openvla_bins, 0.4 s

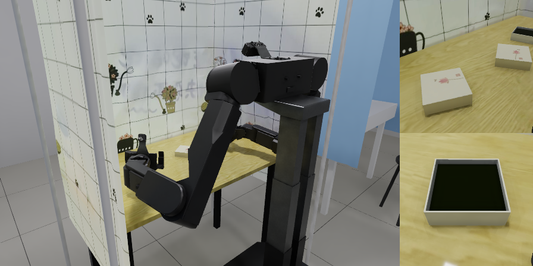R 98 35 1528, -77 28 58, 51 -30 81, 99. L -207 92 1125, 3 -17 98, 100 2 -3, 99. Camera 598, 0 -94 -34

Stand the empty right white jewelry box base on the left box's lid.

123 130 134 128 128 128 255 128 128 128 128 128 128 253
